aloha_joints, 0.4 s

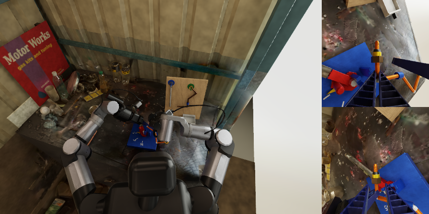R joints -94 -54 53 -114 -64 84 43, 476 -31 159, 66 17 -74, -55 -57 -62, 30. L joints -90 51 -58 -65 125 72 91, 479 4 135, 4 -73 -68, -56 -58 59, 7. Camera -115 -40 1040, 63 -4 -78, -6 -100 0
[-1.574, 0.898, -1.020, -1.135, 2.174, 1.259, 1.588, 0.07, -1.640, -0.945, 0.932, -1.990, -1.124, 1.462, 0.745, 0.29]

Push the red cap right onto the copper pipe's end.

[-1.574, 0.898, -1.020, -1.135, 2.174, 1.259, 1.588, 0.00, -1.710, -0.953, 0.843, -2.030, -1.304, 1.606, 0.951, 0.29]
